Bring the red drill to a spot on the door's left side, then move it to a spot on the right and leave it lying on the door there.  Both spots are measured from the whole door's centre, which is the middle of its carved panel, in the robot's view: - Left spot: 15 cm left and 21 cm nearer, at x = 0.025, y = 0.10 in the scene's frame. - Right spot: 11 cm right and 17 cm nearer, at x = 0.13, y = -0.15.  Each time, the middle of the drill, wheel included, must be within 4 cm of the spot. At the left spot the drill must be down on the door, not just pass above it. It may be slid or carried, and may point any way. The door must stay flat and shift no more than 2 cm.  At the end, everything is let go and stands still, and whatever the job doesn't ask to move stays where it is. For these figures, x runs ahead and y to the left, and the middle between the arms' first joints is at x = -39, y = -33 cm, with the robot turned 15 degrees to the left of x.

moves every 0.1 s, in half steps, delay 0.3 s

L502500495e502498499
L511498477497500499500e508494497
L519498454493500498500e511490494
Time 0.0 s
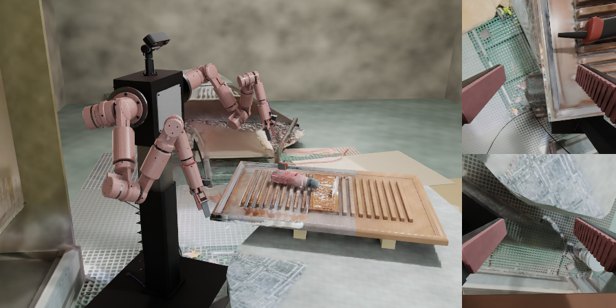C520 R478682586529595491532482407081e422653573 L556681789527595488466498406082e519655829

L529498434490500497500e516486490
L535498415488500496500e520482486
L538500401486500497500e523478483
L541500391485500495500e527474480
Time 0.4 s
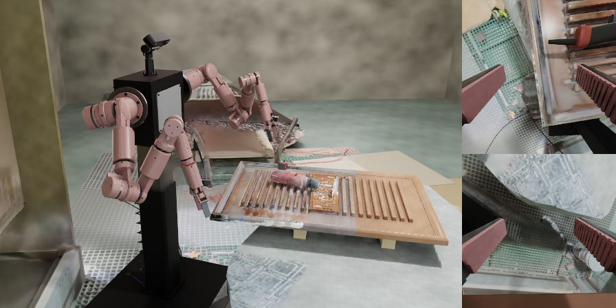C520 R478682586529595491532482407081e422653573 L557681783528595485465495406082e519654828

L543502386485500495500e528472479
L544502383485500493500e528468477
L544504383485500493500e528466477
L541506387485500493500e526464478
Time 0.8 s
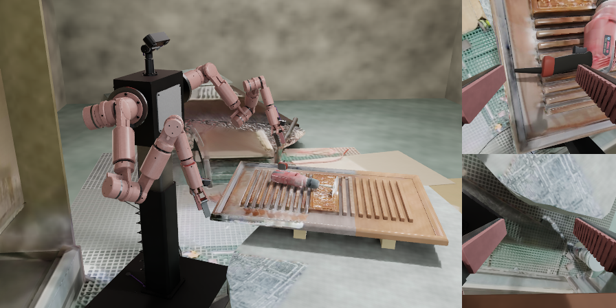C520 R478682586529595491532482407081e422653573 L565681761530592474465486407082e524650824

L542506395486500490500e524464478
L541506402486502490500e522464479
L540508413486500490500e520464480
L537506422488502490500e518466480
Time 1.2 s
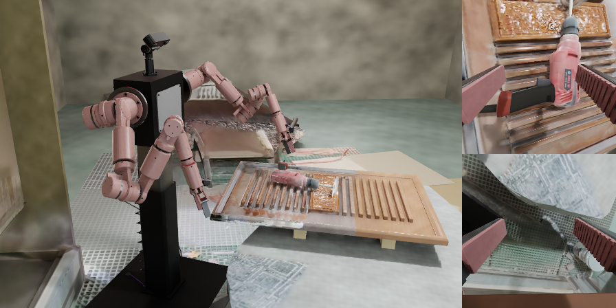C520 R478682586529595491532482407081e422653573 L574682735535586463464476410082e530643819

L536508436490502491500e516468481
L534504447490502491500e513470484
L526502456493504492500e510474488
L522502468493502494500e508478488
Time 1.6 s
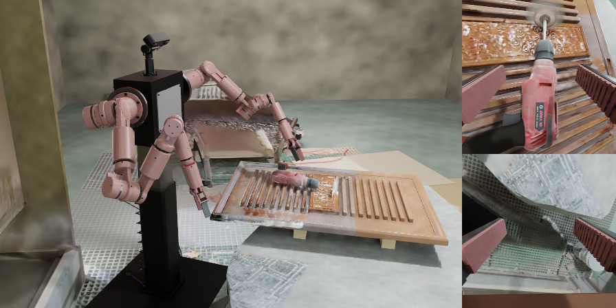C520 R478682586529595491532482407081e422653573 L583684713541578452460468414082e534636814

L518500480496500495500e506484493
L512500491e504490494
L506500498e502496499
L504500500
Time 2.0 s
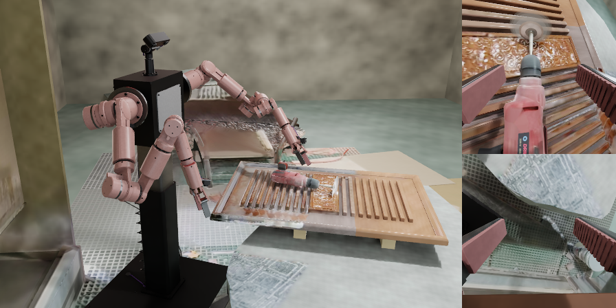C520 R478682586529595491532482407081e422653573 L587685704543573447457465417082e537631812

L503500503
L503500503
L503500503
L503498503
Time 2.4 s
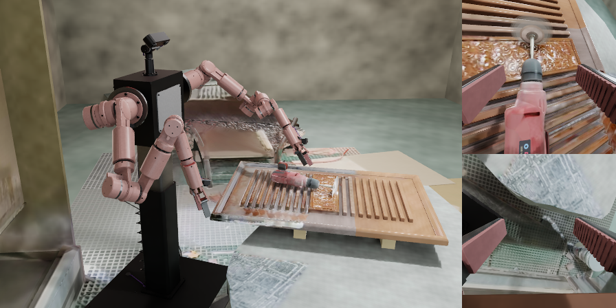C520 R478682586529595491532482407081e422653573 L590685704545572447456466417082e537630811

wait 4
L497510499
L495522498
L495526498498498501500e483536494
L497526497e480540492
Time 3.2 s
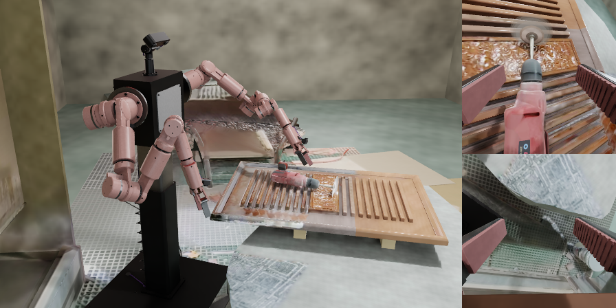C520 R478682586529595491532482407081e422653573 L590685703545572447456466417082e537630811

L499528496
L502526495
L502524495
L505524496
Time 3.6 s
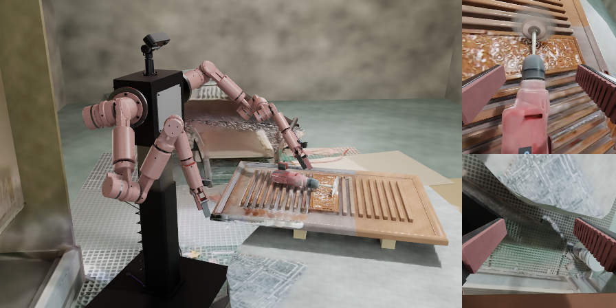C520 R478682586529595491532482407081e422653573 L589690703546572447458465416082e534636810

L503514497e488518490
L501512497e486520490
L502516495
L503516497
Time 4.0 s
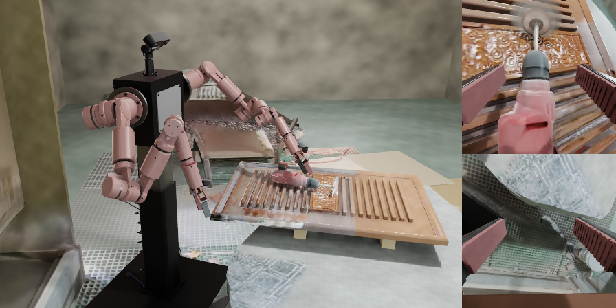C520 R478682586529595491532482407081e422653573 L591695702546572447458465416082e533638809

L504514499
L504514499
L503512497
L503510497
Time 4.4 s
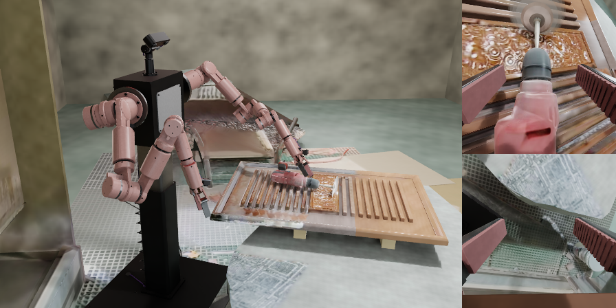C520 R478682586529595491532482407081e422653573 L591698702546572447458465416082e531641807

L503510497
L501510497
L502508499
L502506499
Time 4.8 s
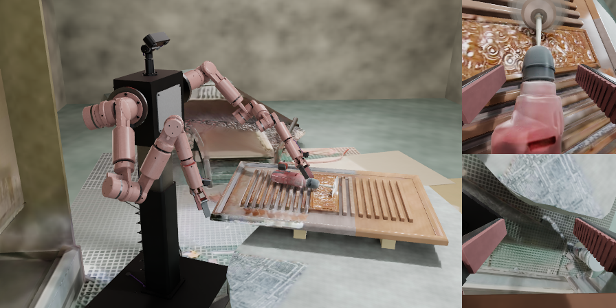C520 R478682586529595491532482407081e422653573 L592700701546572447458465416082e530641806

L502506499
L501506497
L502506499
L502506499
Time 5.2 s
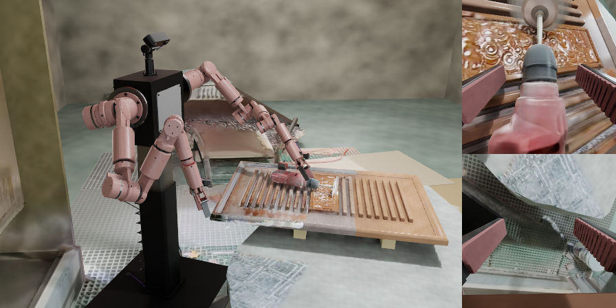C520 R478682586529595491532482407081e422653573 L592702701546572447458465416082e530642805

L502504499
L500504500
L502504499
L501504497
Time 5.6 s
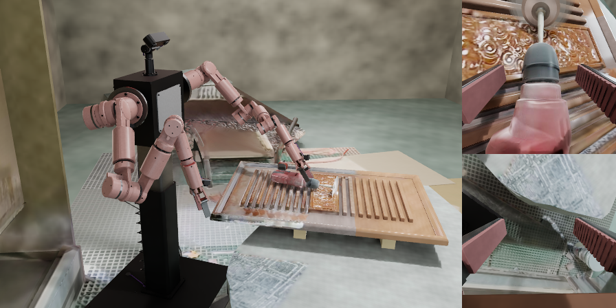C520 R478682586529595491532482407081e422653573 L593703700546572447458465416082e530642805

L502504499
L500504500
L500504500
L502504499
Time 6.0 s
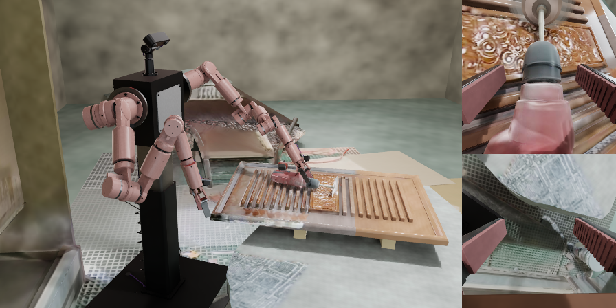C520 R478682586529595491532482407081e422653573 L593704700546572447458465416082e529642804

L502506499
L502504499
L499502498500500500460
L500500500500500500460
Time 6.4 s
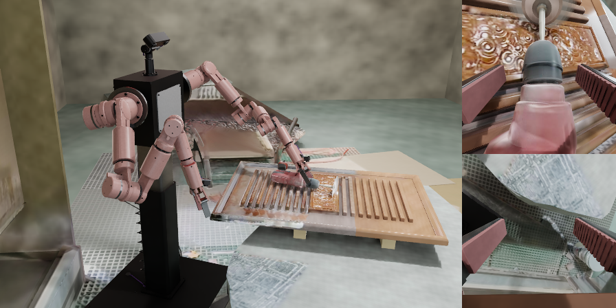C520 R478682586529595491532482407081e422653573 L593705700546572447458465416082e529642804

L500500500500500500460
L500500500500500500460
L500500500500500500460
L500500500500500500460
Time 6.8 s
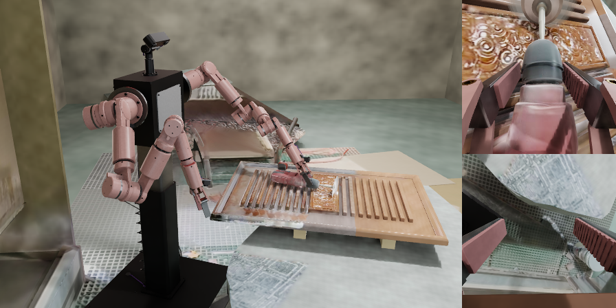C520 R478682586529595491532482407081e422653573 L593705700546572447458465416048e529643804

L500500500500500500460
hold
hold
hold
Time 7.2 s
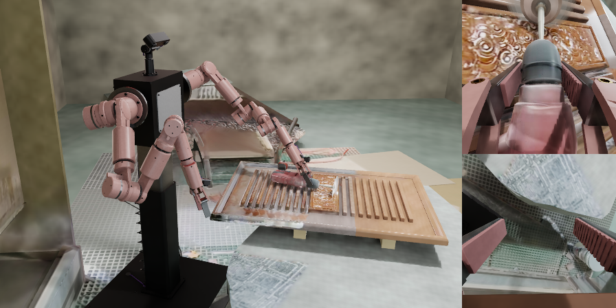C520 R478682586529595491532482407081e422653573 L593705699546572447458465416045e529643804

hold
L501488502498500494490
L501476502493500488490
L498484507495500491490
L494494513497498497490
L494496519
L493502526
L493502528
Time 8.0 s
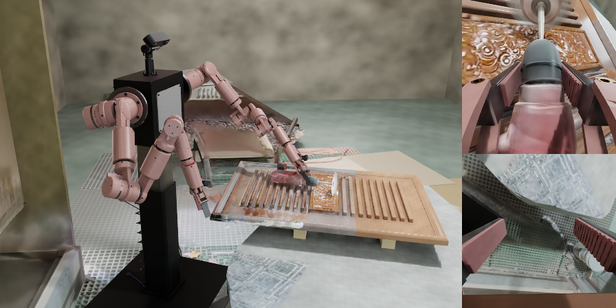C520 R478682586529595491532482407081e422653573 L592703700549567445456465417045e527646807

L495502521
L493502522
L493500526
L493502528
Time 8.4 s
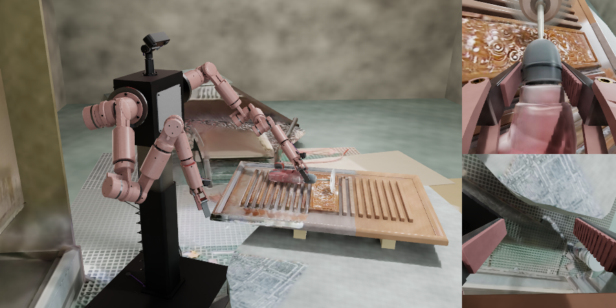C520 R478682586529595491532482407081e422653573 L591702704550566444456464418045e527648813

L495502521
L493502522
L492500524
L493500526
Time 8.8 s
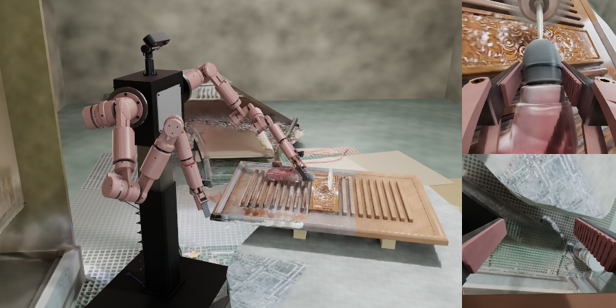C520 R478682586529595491532482407081e422653573 L589702709550566444456464418045e527648818

L495502521
L493502522
L493500526
L493502528499498498490
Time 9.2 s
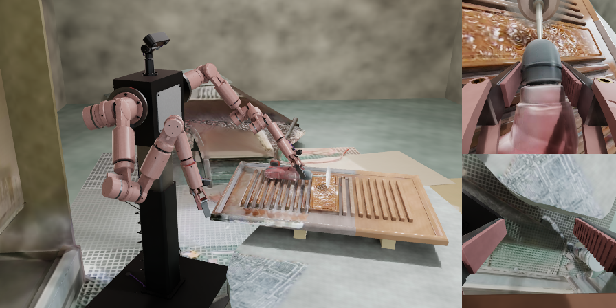C520 R478682586529595491532482407081e422653573 L587701714550566444456463418045e526649823

L495502521
L492504520
L494500524
L494500524
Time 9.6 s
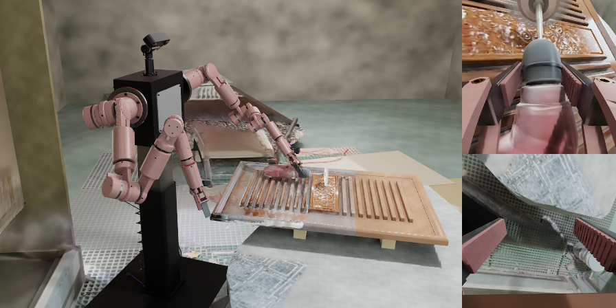C520 R478682586529595491532482407081e422653573 L586701719551566444457463418045e525650828

L495502521
L497502514
L496500512
L495500515
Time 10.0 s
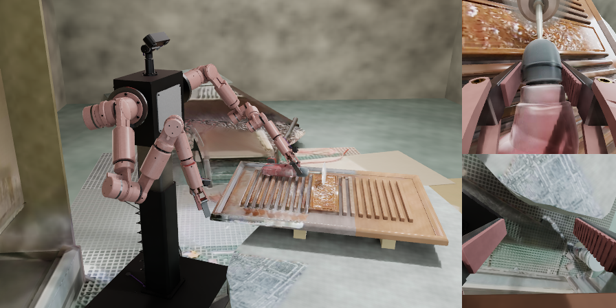C520 R478682586529595491532482407081e422653573 L585701724551566444457463417045e524650833

L497502514
L497502514
L496500512
L497500510
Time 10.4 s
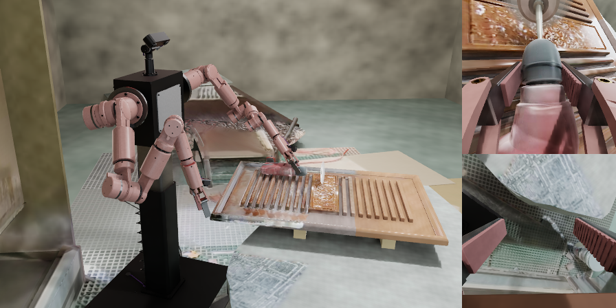C520 R478682586529595491532482407081e422653573 L584702727551566444457463417045e523650836

L497500510
L497500510
L498504507503500501490
L498504507
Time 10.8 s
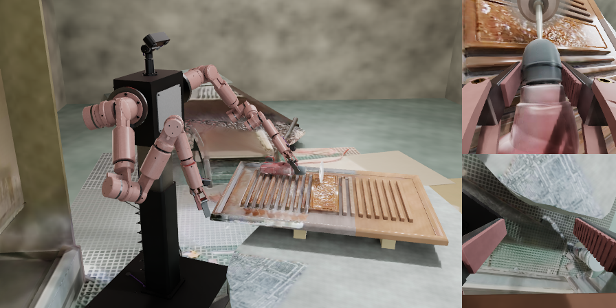C520 R478682586529595491532482407081e422653573 L583702729551566444457463417045e522650838

L498502505
L500502504503502501490
L499502503
L501502502
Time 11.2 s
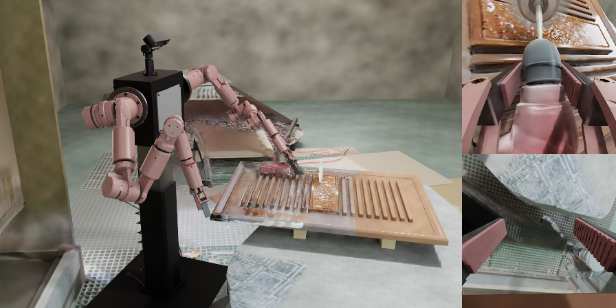C520 R478682586529595491532482407081e422653573 L583702731551566445458463417045e522650839

L501504502503500501490
L501506502
L500504500501502502490
L498504501
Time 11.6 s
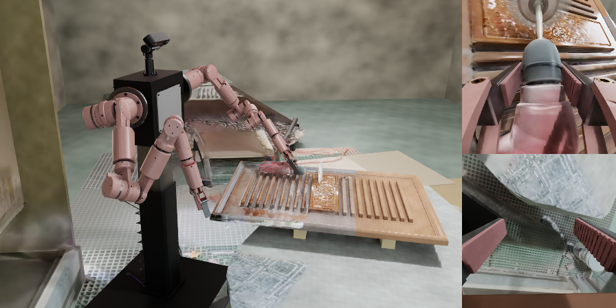C520 R478682586529595491532482407081e422653573 L582703732550568446458464417045e523649840

L500502500503500501490
L500504500
L500504500
L498504501503502501490
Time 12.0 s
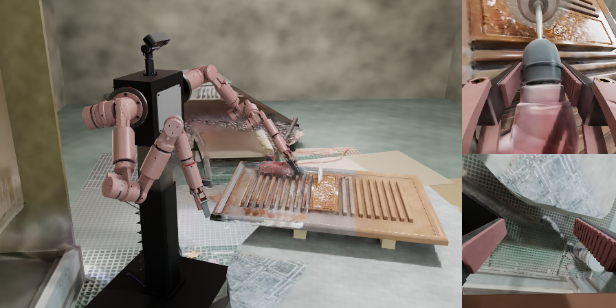C520 R478682586529595491532482407081e422653573 L583703732549569446459463416045e523648840

L500504500
L499504498503502501490
hold
hold
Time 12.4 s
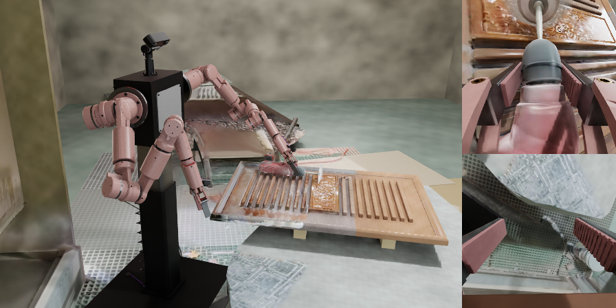C520 R478682586529595491532482407081e422653573 L582704732548570447459464416045e524648839

hold
hold
L499490498498500494490
L501482497495500491490
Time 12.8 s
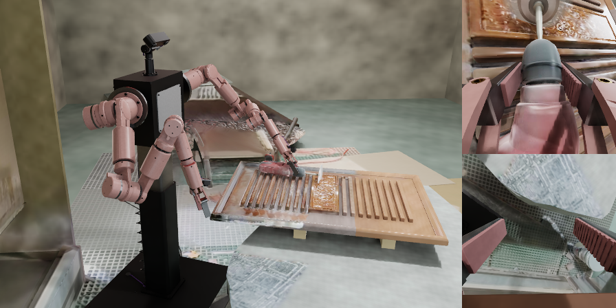C520 R478682586529595491532482407081e422653573 L582705732547571447459464416045e524648839

L498488494495500493490
L497492491498500494490
L495494481
L494498472
L493498470
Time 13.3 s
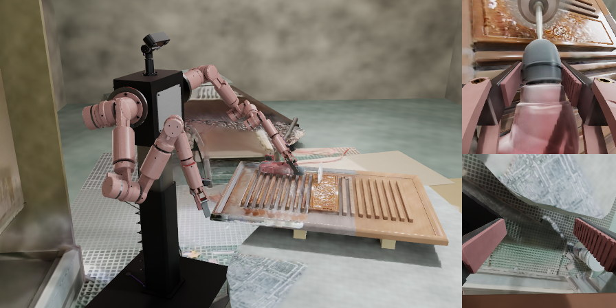C520 R478682586529595491532482407081e422653573 L582703732551567446458465416045e523649839

L493498475
L493498475
L494496472
L493496470496496501490
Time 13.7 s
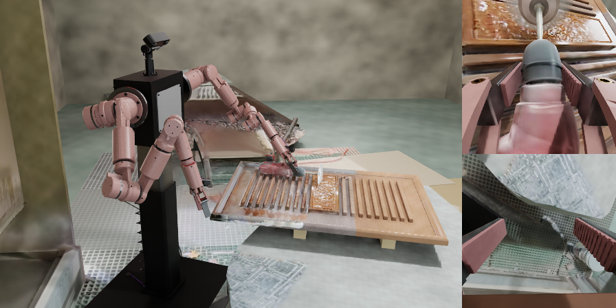C520 R478682586529595491532482407081e422653573 L582703727552567447456468416045e522651835

L495498474
L493500475
L494498472
L493496470
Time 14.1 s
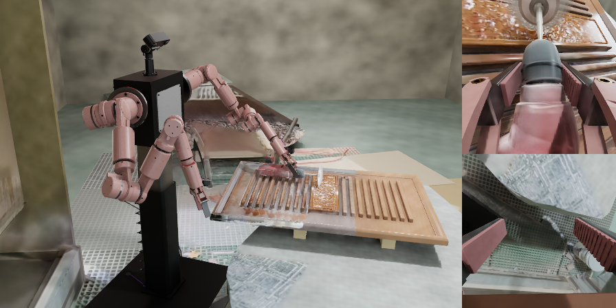C520 R478682586529595491532482407081e422653573 L580703722552567447457467416045e522653830

L493496475
L493498475
L494498472
L493498470
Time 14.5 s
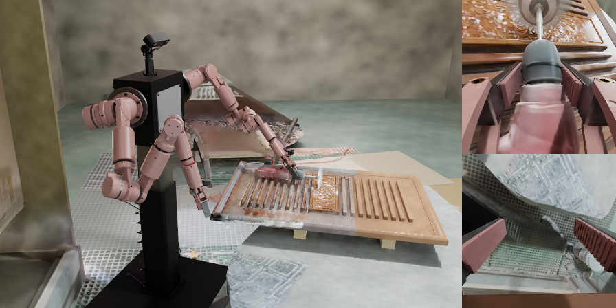C520 R478682586529595491532482407081e422653573 L579703717552567447457467416045e522654825

L495498474
L493498475
L492498473499498503490
L493496470e489508464
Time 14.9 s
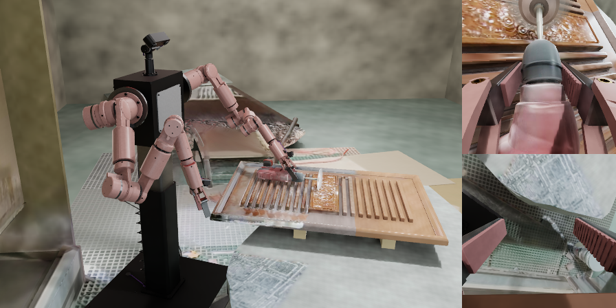C520 R478682586529595491532482407081e422653573 L578703712552567447457467416045e522655820

L494496472e486510469
L492498473
L494498472
L493496470498496501490
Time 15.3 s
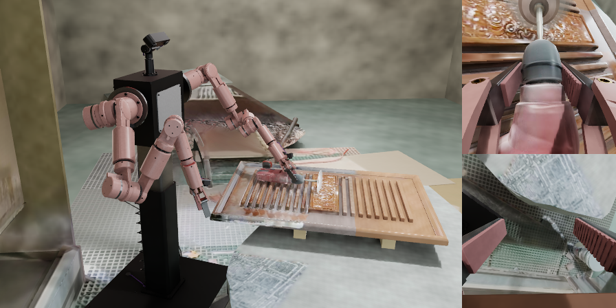C520 R478682586529595491532482407081e422653573 L577703707552567447457467416045e520655814

L493496475
L492498473
L494498472
L493496470
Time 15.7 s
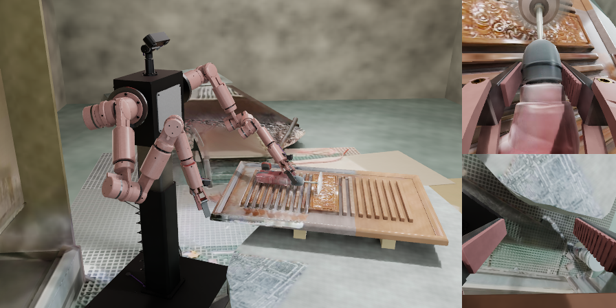C520 R478682586529595491532482407081e422653573 L576703701553567448458467415045e519656808

L493498475
L493498475
L494498472e485504471
L493496470e484502469
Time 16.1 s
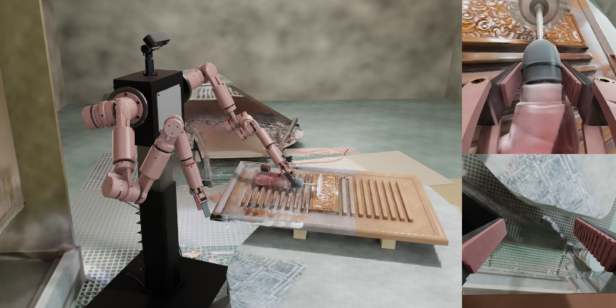C520 R478682586529595491532482407081e422653573 L574703696553567448458467415045e518656802

L493498475
L493498475
L492496473
L493496470
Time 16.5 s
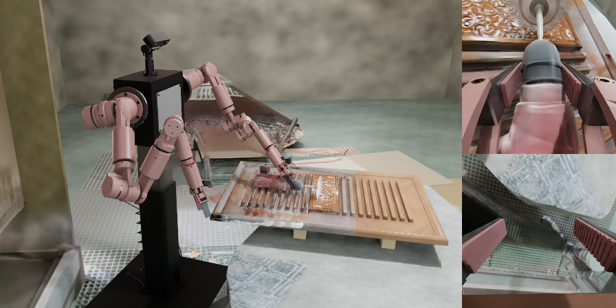C520 R478682586529595491532482407081e422653573 L573703690553567448458467415045e515656797

L495498474
L493498475
L492496473498496501490
L493496470
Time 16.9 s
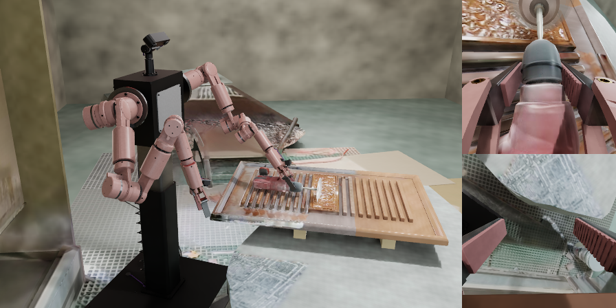C520 R478682586529595491532482407081e422653573 L572703686553567448459467415045e514655792

L492498473
L493498475
L494496472
L495496474
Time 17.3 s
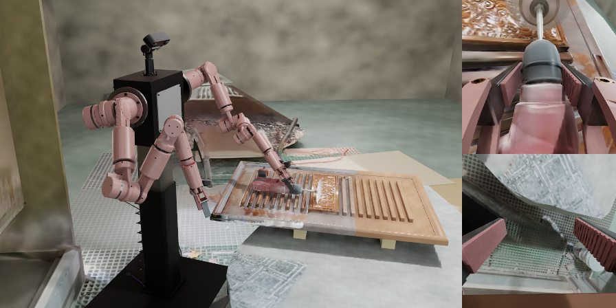C520 R478682586529595491532482407081e422653573 L571703680554567449459467415045e513653786

L494496477
L494498485
L496498484
L496498482
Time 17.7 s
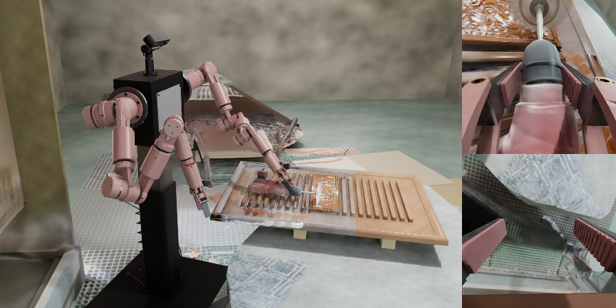C520 R478682586529595491532482407081e422653573 L570703675554567449459467415045e511651781

L496496482
L496496484
L497496486
L497498486
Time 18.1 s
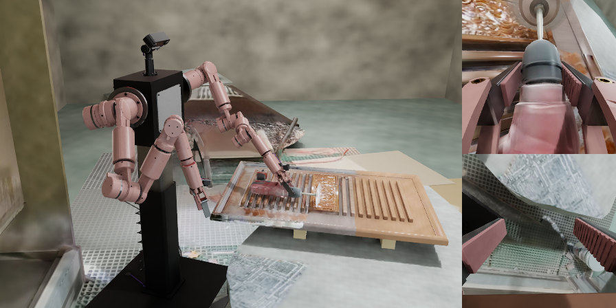C520 R478682586529595491532482407081e422653573 L569703672554567449459467415045e510649778

L496498489
L497496491
L499498492
L499500492
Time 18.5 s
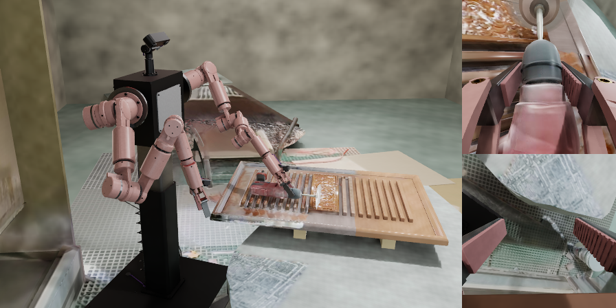C520 R478682586529595491532482407081e422653573 L568703669554567449459467415045e509648775

L498500494499498503490
L498500494
L497502492500498504490
L498500494
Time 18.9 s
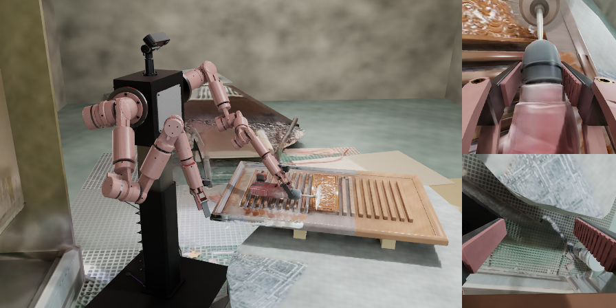C520 R478682586529595491532482407081e422653573 L568704667553567449459467415045e509647774

L499500496
L499502498499498503490
L499502498
L499504496500498504490
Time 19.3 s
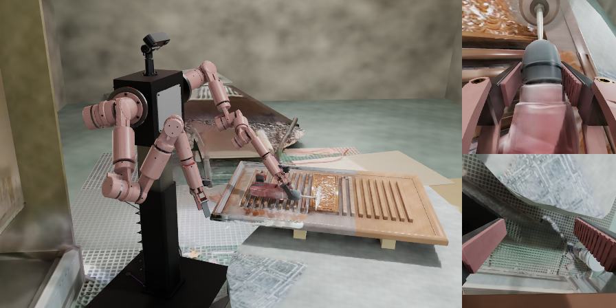C520 R478682586529595491532482407081e422653573 L567704667553568449460467414045e509645772

L499504496
hold
L499500498500500504490
L499502498
